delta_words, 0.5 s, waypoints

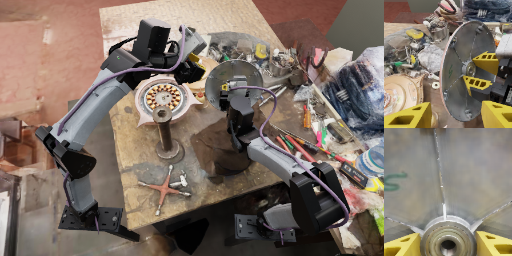R 159 623 529, 6 10 99, 99 -10 -5, 41. L 31 495 503, 78 46 43, 47 4 -88, 39. Camera 874, 2 87 50, 100 -2 0

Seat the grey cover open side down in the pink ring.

R right 1 up 38 near 12 tipaway 8 cw 1 tipleft 3 close 41 L right 0 tipaway 0 open 1
